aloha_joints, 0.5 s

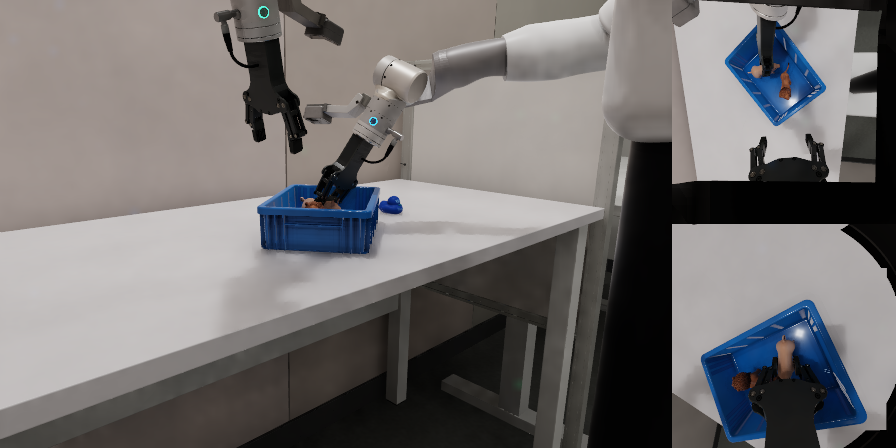R joints 50 9 -64 -56 87 47 -25, 541 51 47, 32 40 -86, 34 -90 -29, 29. L joints -69 57 78 -99 -15 42 -60, 450 206 173, 18 -27 -95, -98 -13 -15, 72. Camera -158 600 219, 75 -62 -23, -64 -77 1
[-1.202, 0.991, 1.363, -1.733, -0.268, 0.737, -1.040, 0.99, 0.867, 0.159, -1.113, -0.971, 1.527, 0.816, -0.445, 0.41]

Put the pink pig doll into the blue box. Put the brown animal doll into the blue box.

[-1.211, 0.991, 1.374, -1.731, -0.277, 0.735, -1.034, 1.00, 0.865, 0.154, -1.114, -0.970, 1.523, 0.817, -0.439, 0.00]
